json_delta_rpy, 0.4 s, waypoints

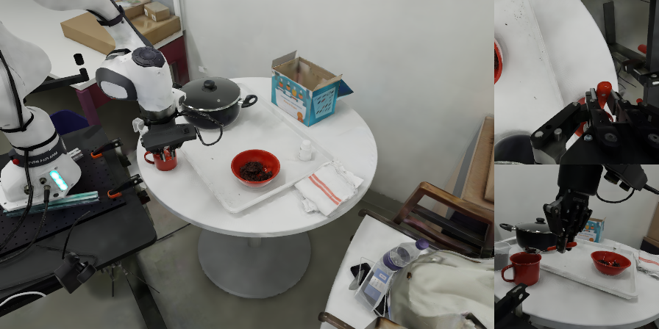R 307 -140 158, 3 13 -99, -98 18 0, 17. Camera 105 -928 855, 38 62 -69, 85 -52 0

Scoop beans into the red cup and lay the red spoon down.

{"arm": {"position": {"x": 4.0, "y": 8.2, "z": 15.1}, "rotation": {"roll": -7.6, "pitch": 1.4, "yaw": -0.2}, "grip": 0.00}}
